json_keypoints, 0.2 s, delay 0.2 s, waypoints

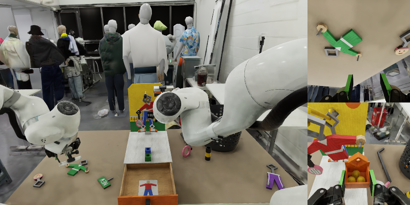R 489 -39 253, 87 5 -49, 6 -100 -1, 46. L 425 422 98, 39 35 -85, -60 80 5, 51. Camera -309 -14 611, 94 1 -34, 1 -100 -2
{"right": {"points": [384.4, -44.9, 312.2, 487.1, -5.5, 253.7, 490.7, -71.8, 253.3]}, "left": {"points": [377.6, 379.9, 200.3, 403.6, 450.2, 100.2, 446.0, 393.9, 96.6]}}

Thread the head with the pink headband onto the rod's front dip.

{"right": {"points": [384.2, -44.8, 311.7, 487.7, -26.1, 252.6, 489.1, -52.6, 252.5]}, "left": {"points": [367.3, 491.1, 188.5, 369.2, 542.6, 74.6, 416.5, 490.9, 73.6]}}
